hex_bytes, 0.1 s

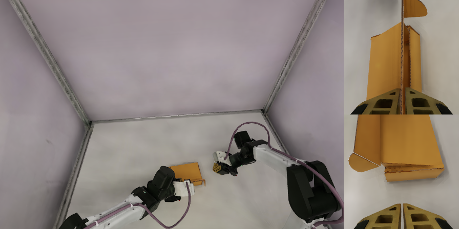R 177 792 378, -74 68 -4, -7 -2 100, 0. L 15 784 310, 55 68 48, 13 50 -86, 1. Camera 884, -2 73 68, 100 3 0

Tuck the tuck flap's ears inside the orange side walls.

84286682A800800800FFF7EF81C818800800800FFF
